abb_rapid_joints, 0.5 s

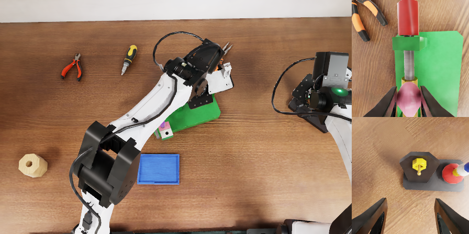R joints -7 87 65 -38 15 31, 374 -342 165, 45 -33 -83, -66 -75 -6, 49. L joints -36 122 103 -50 -3 39, 411 -37 119, 32 -18 -93, -92 -29 -27, 22. Camera 39 34 883, 36 0 -93, -2 -100 -1
T_ROB_R: MoveAbsJ [-6.7,87.4,65.4,-37.7,15.5,30.9], vmax, fine, tool0;
T_ROB_R: g_MoveTo 49.2;
T_ROB_L: MoveAbsJ [-36.3,122.0,103.2,-49.5,-2.7,39.0], vmax, fine, tool0;
T_ROB_L: g_MoveTo 22.4;

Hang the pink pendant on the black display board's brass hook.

T_ROB_R: MoveAbsJ [-7.7,88.9,65.3,-36.6,17.6,29.8], vmax, fine, tool0;
T_ROB_R: g_MoveTo 49.8;
T_ROB_L: g_MoveTo 8.2;
